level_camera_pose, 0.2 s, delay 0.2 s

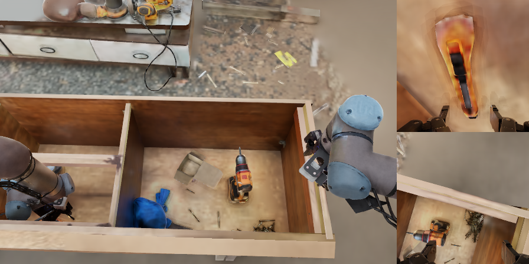R 319 865 336, 0 100 0, 24 0 -97, 87. L -530 1380 299, 39 86 -33, 51 9 86, 57. Camera 1408, 0 89 46, 100 0 0
R580716334500600500524500403087 L367845325539586467551509586057

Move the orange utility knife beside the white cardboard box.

L364845326537588469553507585058
